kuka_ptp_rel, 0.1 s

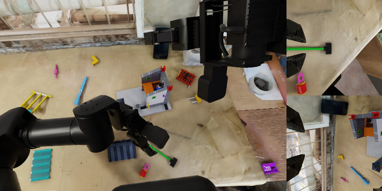R joints -109 -50 71 -112 18 -35 70, 481 -44 385, 62 38 -69, -32 92 22, 50. L joints -69 40 -79 -136 21 49 -64, 224 -43 54, -34 -43 -84, -78 63 -1, 25. Camera 164 16 718, 40 -3 -91, -7 -100 0

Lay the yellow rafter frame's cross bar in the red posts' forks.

R: GRIP(50.1)
L: PTP_REL {A1 0.17, A2 0.36, A3 -0.16, A4 -0.18, A5 0.00, A6 -0.02, A7 0.20}
L: GRIP(23.8)
